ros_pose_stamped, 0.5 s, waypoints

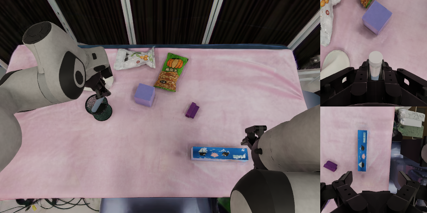R 331 -248 317, 0 0 -100, -100 0 0, 85. L 604 171 179, 6 -19 -98, -95 -33 1, 19. Camera 274 -33 845, 37 1 -93, 0 -100 -1
right_pose: {position: {x: 0.3308, y: -0.2476, z: 0.3166}, orientation: {x: -0.709, y: 0.705, z: 0.000, w: 0.000}}
right_gripper: {position: 0.0850}
left_pose: {position: {x: 0.6040, y: 0.1715, z: 0.1788}, orientation: {x: 0.810, y: -0.578, z: 0.080, w: 0.061}}
left_gripper: {position: 0.0189}

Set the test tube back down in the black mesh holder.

left_pose: {position: {x: 0.6037, y: 0.1747, z: 0.1564}, orientation: {x: 0.810, y: -0.578, z: 0.083, w: 0.063}}
left_gripper: {position: 0.0000}
